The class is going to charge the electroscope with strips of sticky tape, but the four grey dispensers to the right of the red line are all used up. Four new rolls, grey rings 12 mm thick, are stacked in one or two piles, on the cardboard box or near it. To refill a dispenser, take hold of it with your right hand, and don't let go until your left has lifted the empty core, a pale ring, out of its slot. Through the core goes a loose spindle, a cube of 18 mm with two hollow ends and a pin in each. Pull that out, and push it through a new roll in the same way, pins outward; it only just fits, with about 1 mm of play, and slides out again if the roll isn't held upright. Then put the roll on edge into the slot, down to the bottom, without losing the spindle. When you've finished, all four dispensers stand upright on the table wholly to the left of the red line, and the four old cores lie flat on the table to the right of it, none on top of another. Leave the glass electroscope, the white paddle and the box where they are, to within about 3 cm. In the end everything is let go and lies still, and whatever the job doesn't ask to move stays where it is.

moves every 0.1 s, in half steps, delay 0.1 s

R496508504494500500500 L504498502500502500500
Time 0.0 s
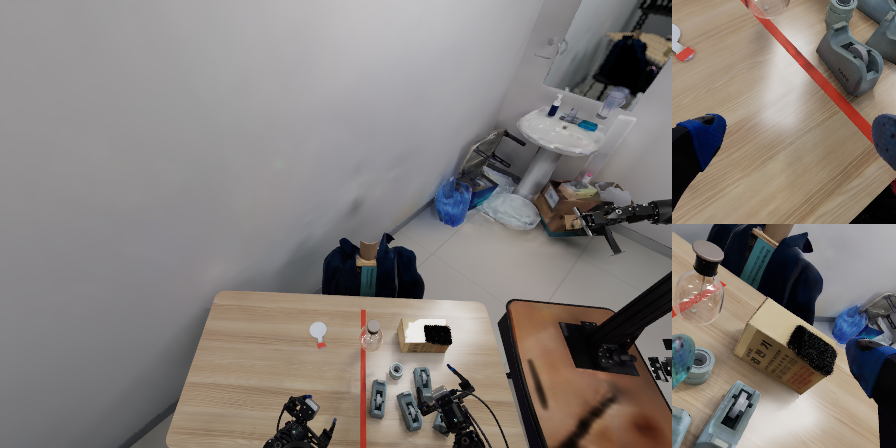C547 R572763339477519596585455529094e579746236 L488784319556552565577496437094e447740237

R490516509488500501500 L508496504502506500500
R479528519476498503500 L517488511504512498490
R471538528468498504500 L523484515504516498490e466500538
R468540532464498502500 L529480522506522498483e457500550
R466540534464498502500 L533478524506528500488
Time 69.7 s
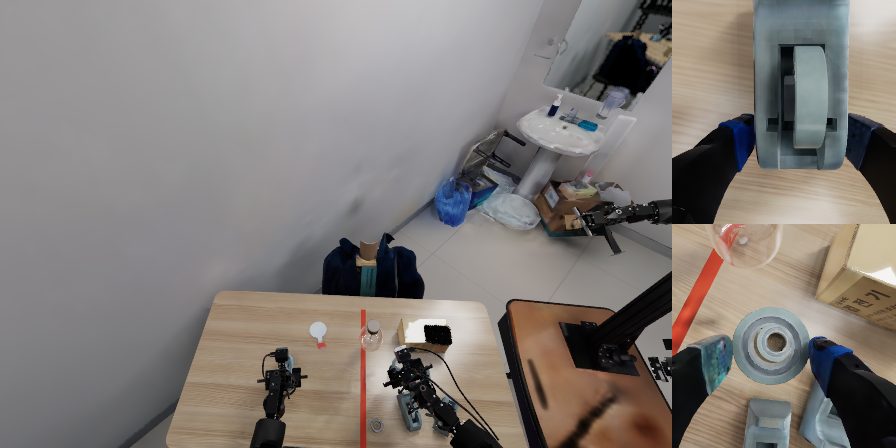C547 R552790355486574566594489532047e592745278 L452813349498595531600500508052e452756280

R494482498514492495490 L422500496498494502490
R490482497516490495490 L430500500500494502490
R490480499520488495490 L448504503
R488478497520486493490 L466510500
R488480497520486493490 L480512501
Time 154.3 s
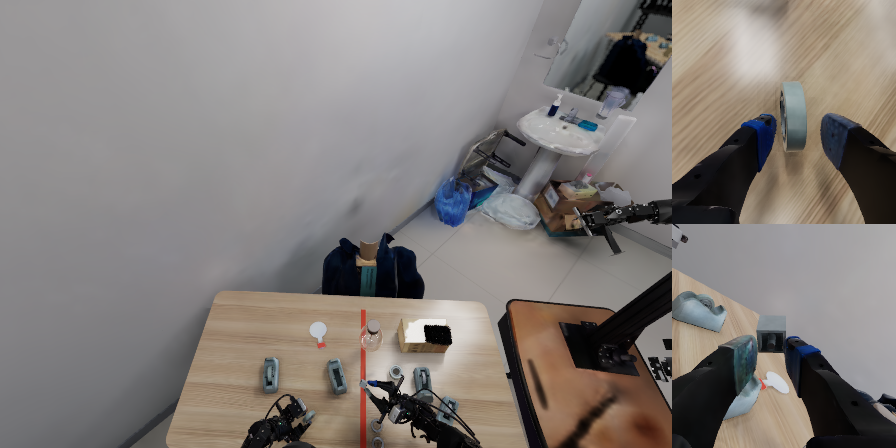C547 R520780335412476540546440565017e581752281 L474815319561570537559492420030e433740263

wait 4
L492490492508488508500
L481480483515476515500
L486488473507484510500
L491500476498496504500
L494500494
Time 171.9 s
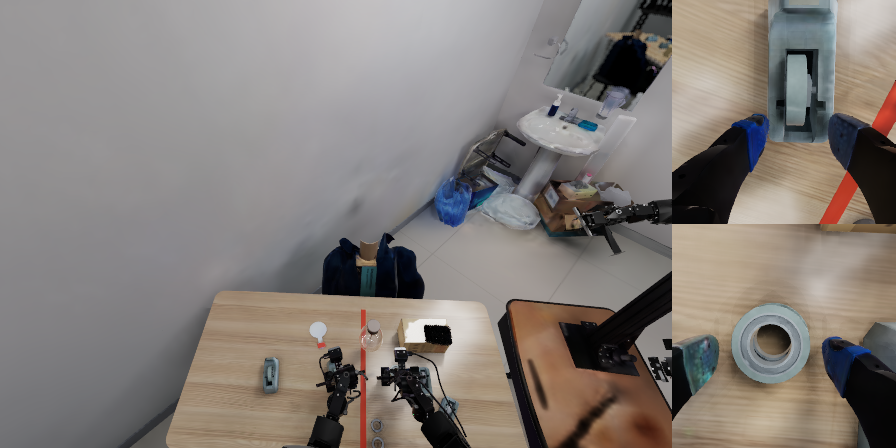C547 R554819358499586551600500502064e573755285 L499808348490595529596502528044e485761282

L496506500500500498519
L498512502500500500511
L498518500
L502524498
L502524500
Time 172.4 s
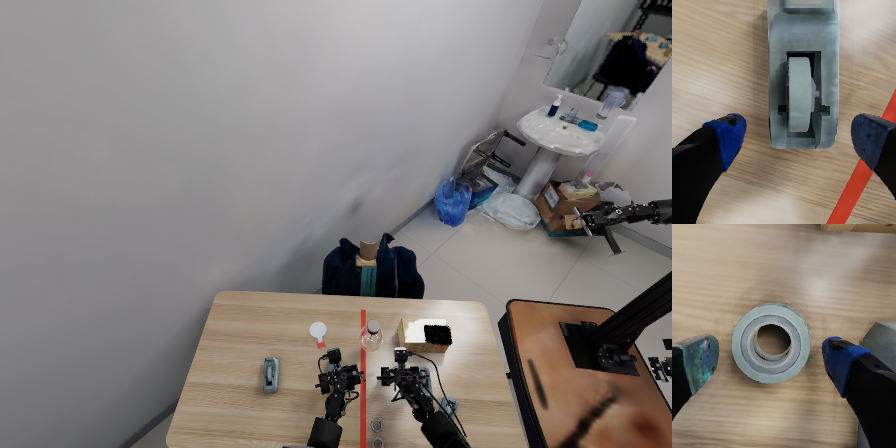C547 R554819358499586551600500502064e573755285 L498810348491595530596501527068e484761281

L502522498e492500504
L502516498e490500505
L500510502
L496510504
L500512504
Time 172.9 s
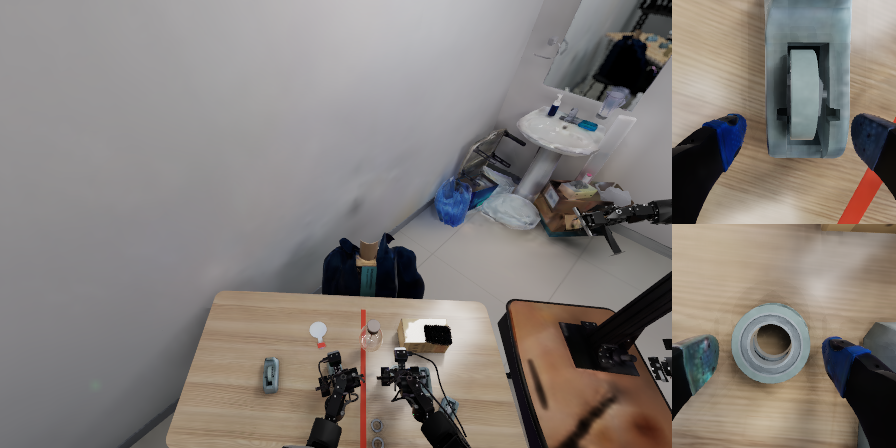C547 R554819358499586551600500502064e573755285 L499815347491595529596501527068e484761282

L500510504
R500500500500500500460 L502504504500500500460
R500500500500500500460 L502498504502500498460
R500500500500500500460 L498498504502498500460
R500500500500500500460 L498498504502498500460
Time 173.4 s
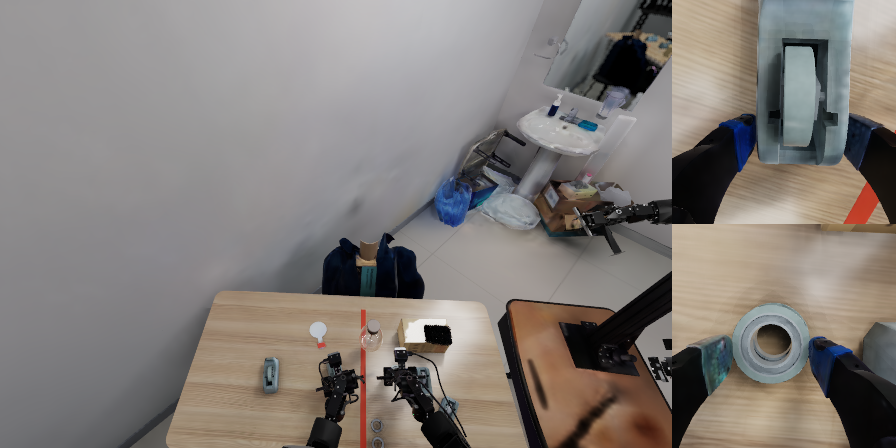C547 R554819358499586551600500502047e573755285 L499817347492595529596501527051e484761282

R500500500500500500460 L500496506502500500460
R500500500500500500460 L498496506502500500460
L498498504
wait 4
R500496500 L500494502
R500492498 L500488502
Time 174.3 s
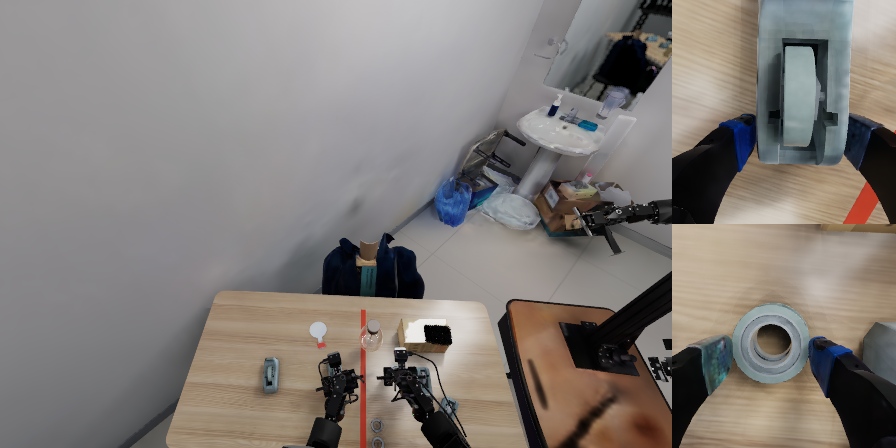C547 R554819358499586551600500502047e573755285 L499817347492595529596500527051e484761282

R500478498 L482480501
R502470498502500498490 L464476502
R506462498504498496490 L442482501502504502490
R504458494506496496490 L428490500
R504460492506496496490 L424494496500504502490
